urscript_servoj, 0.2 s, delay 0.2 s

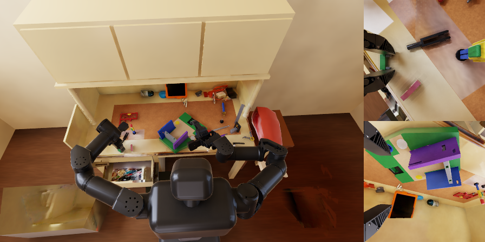R joints 108 -127 -92 -140 22 59 37, 497 -56 165, 72 38 -57, 51 27 82, 94. L joints -100 63 -110 -90 54 70 -36, 449 446 12, 1 -1 -100, -61 -79 0, 33. Camera -165 36 1249, 55 -2 -83, -5 -100 -1
servoj([1.8779, -2.2143, -1.6128, -2.4385, 0.3761, 1.0227, 0.6404]) # right
rq_move(0) # right
servoj([-1.7476, 1.1082, -1.9247, -1.5645, 0.9389, 1.2237, -0.6360]) # left
rq_move(166) # left

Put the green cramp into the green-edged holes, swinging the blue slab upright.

servoj([-1.8146, 1.1221, -1.9346, -1.6027, 0.9070, 1.2725, -0.6945]) # left
rq_move(255) # left
